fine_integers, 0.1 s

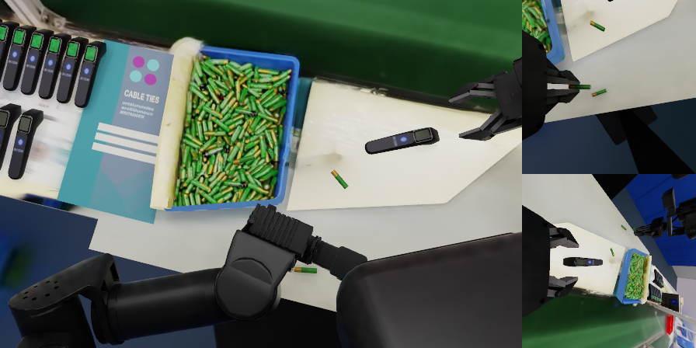R 377 -296 126, 0 72 -70, 100 0 0, 61. L 201 59 78, -5 -9 -99, -83 56 -1, 10. Camera 152 117 941, 22 -4 -97, -18 -98 0
37678,-29612,12604,-17493,-17478,-7380,6129,20089,5881,7801,14291,-26943,837,988

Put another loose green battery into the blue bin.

37655,-29580,12618,-17493,-17488,-7397,6174,20445,6152,8160,14317,-26933,842,0
